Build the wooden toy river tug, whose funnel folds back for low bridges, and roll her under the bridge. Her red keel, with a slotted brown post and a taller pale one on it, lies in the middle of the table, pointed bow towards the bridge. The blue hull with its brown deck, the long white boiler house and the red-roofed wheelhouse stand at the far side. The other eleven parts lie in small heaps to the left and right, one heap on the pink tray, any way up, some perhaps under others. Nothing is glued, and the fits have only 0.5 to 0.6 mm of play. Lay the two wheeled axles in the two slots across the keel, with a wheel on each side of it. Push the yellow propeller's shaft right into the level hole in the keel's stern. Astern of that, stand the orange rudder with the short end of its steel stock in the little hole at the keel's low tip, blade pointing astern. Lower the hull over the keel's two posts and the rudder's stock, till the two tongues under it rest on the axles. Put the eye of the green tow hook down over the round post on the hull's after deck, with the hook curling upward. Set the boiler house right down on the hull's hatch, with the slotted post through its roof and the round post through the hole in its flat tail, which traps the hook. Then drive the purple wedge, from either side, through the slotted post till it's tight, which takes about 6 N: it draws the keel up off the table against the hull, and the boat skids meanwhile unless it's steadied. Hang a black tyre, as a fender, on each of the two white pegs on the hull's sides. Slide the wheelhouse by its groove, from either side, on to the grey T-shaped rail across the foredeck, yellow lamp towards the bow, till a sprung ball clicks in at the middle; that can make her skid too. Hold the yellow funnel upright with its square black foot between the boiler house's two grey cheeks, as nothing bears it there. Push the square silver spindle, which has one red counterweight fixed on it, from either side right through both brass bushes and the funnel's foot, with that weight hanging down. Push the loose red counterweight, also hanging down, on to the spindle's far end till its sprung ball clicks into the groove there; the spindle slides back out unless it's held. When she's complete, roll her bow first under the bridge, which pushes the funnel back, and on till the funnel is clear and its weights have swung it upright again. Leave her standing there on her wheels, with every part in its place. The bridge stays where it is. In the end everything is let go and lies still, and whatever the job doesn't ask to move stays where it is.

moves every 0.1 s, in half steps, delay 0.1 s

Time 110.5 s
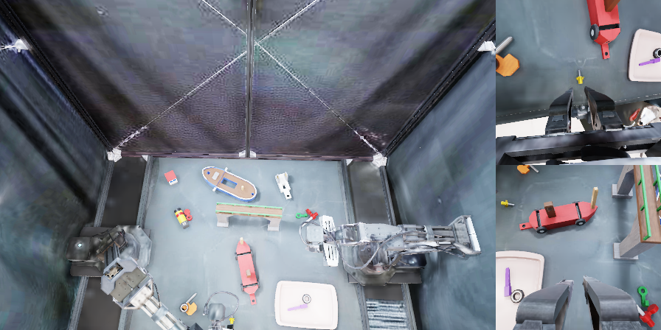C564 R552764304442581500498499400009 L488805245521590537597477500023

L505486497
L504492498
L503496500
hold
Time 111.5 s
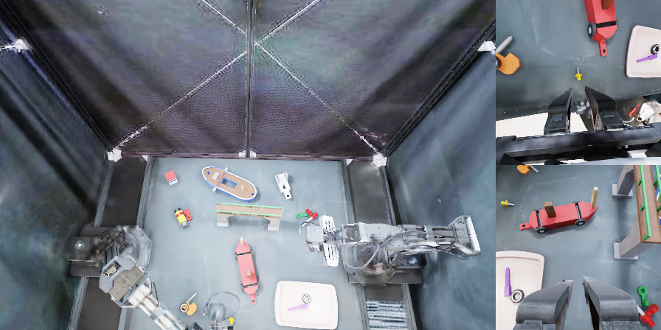C564 R552764304442581500498499400009 L488803243521592532598479498027

L512498517472506521500
L510500513482502513500
L505500507491498505500
hold
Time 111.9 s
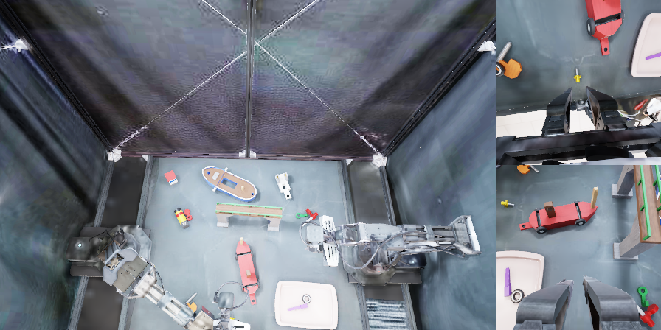C564 R552764304442581500498499400009 L490802246512597520599489496029

hold
hold
hold
L502518504
L503532505
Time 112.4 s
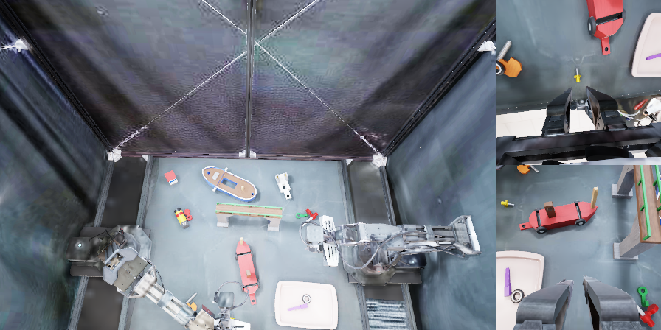C564 R552764304442581500498499400009 L490802246511598518599489497029

L502544510502502501500
L499554514
L496554517505500504500
L498548519505498504500
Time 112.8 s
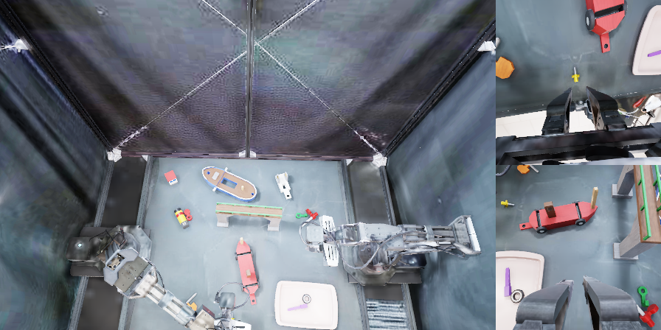C564 R552764304442581500498499400009 L491806245514598516599487495029

L497536516505498504500
L495532516506498505500
L495526516506498505500
L494526513503498505500
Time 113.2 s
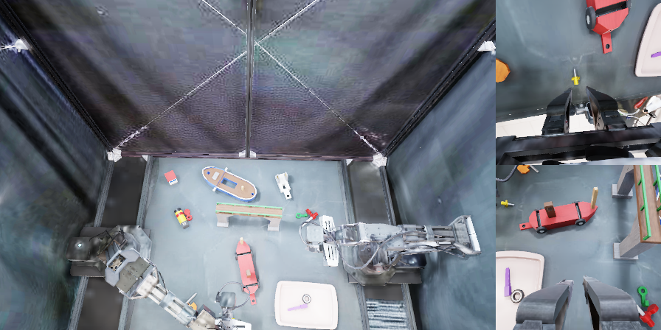C564 R552764304442581500498499400009 L492808245514598517599486495029

L494526513503498505500
L494524513503498505500
L496520512505498504470
L497512507503498503470
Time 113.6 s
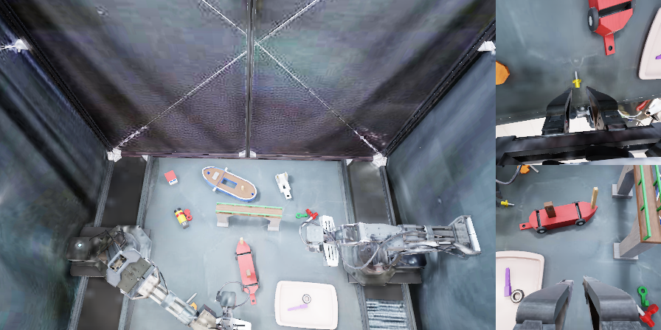C564 R552764304442581500498499400009 L491810247513598518599488495022

L497506503502500501484
L499504502502500501491
L497504503502500501491
L499504502502500501491
L497484500
L497464500
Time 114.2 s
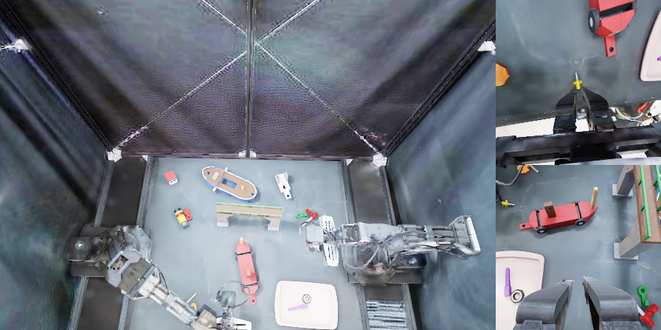C564 R552764304442581500498499400009 L491811247512597519599489495009

L501446498
L508428491495500496491
L512436489493500492491
L514450489493500492491
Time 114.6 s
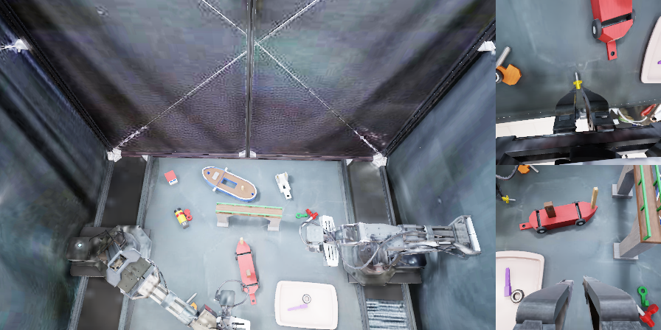C564 R552764304442581500498499400009 L489807249508597522600492496009

L512464489493502492491
L512466489495502493491
L512468489495502493491
L512468489495502493491
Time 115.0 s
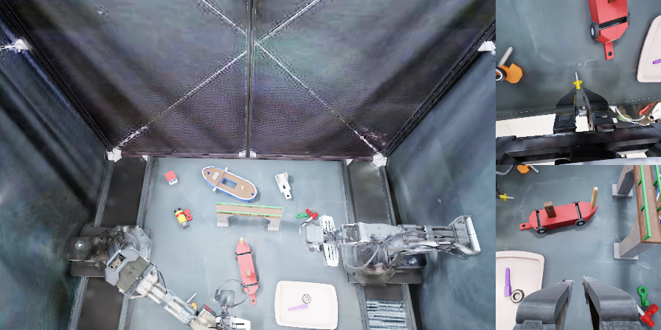C564 R552764304442581500498499400009 L490805248509597521600492496009

L509476492494502495491
L505484494
L503492497
hold
